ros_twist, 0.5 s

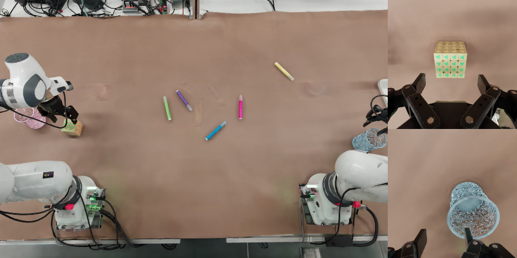R 230 -717 135, -20 18 -96, -62 -78 -2, 55. L 292 598 95, -26 1 -96, -8 -100 1, 85. Camera -95 25 1038, 35 0 -94, -1 -100 -1

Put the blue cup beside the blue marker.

right_twist: {linear: {x: 0.000, y: 0.000, z: -0.002}, angular: {x: 0.00, y: 0.00, z: 0.00}}
right_gripper: {position: 0.056}
left_twist: {linear: {x: 0.000, y: 0.000, z: -0.002}, angular: {x: 0.00, y: 0.00, z: 0.00}}
left_gripper: {position: 0.085}
